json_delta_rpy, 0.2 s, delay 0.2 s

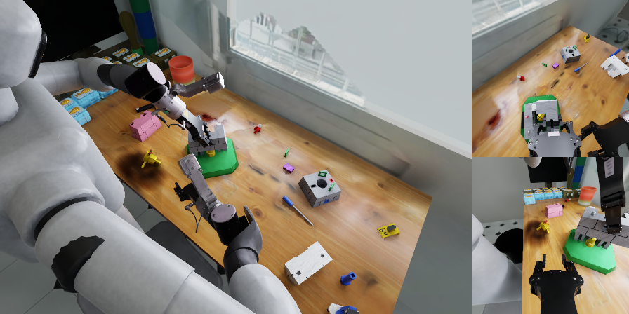R 247 -46 82, 16 89 -42, 98 -18 0, 42. L 379 -16 161, 42 -34 -84, -64 -77 -1, 32. Camera 49 -447 735, 45 43 -78, 69 -73 0

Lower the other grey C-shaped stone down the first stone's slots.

{"right": {"grip": 0.60}, "left": {"position": {"x": -1.4, "y": -1.3, "z": -14.0}, "rotation": {"roll": -0.1, "pitch": 0.3, "yaw": -0.2}, "grip": 0.00}}
